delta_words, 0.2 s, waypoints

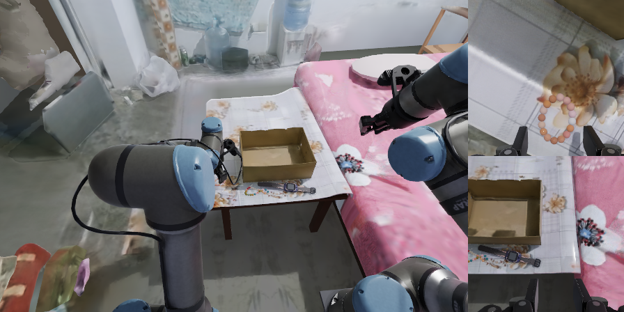R 371 468 515, -3 87 48, 100 -1 8, 36. L -102 868 668, 0 100 0, 57 0 -82, 56. Camera 909, -2 74 68, 100 3 0

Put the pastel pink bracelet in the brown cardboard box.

R down 1 open 1 L right 3 down 7 cw 3 open 1
